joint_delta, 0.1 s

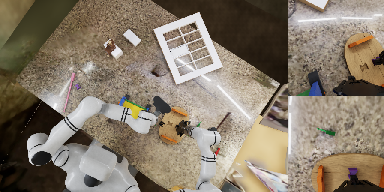R joints 43 68 -113 -75 -90 -89 -70, 346 -247 31, -2 26 -97, -99 -10 -1, 3. L joints -104 -105 138 57 93 70 118, 332 -139 46, 13 -23 -97, -28 -94 18, 3. Camera 292 -54 1163, 10 5 -99, 48 -88 1

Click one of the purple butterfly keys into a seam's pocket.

R506488506494511487508501 L481521487514489527463530
